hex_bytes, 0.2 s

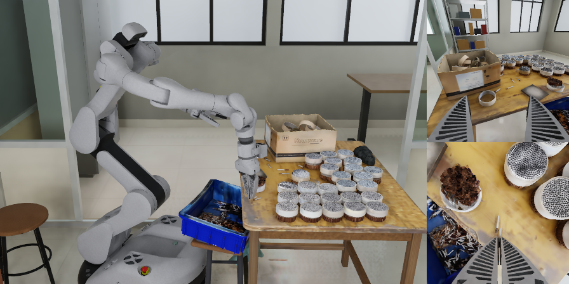R 154 811 1589, 11 99 4, 64 -4 -76, 3. L 40 660 2115, 88 38 -30, -33 1 -95, 119. Camera 843, 0 34 94, 100 0 0

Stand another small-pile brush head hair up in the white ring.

82C80975278E71E623FFF80080080080080080001D
